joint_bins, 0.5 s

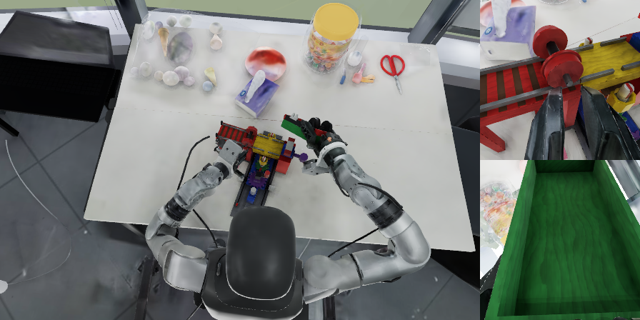R joints -92 -89 66 -23 -36 -7 31, 373 -129 273, 87 33 -35, -11 85 51, 69. L joints -34 37 -17 -24 -51 49 12, 360 48 120, 78 -50 -37, -54 -84 -1, 14. Camera -41 37 993, 39 2 -92, 9 -100 2

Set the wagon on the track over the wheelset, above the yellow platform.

128 128 128 128 128 128 128 158 135 132 137 112 116 137 136 38
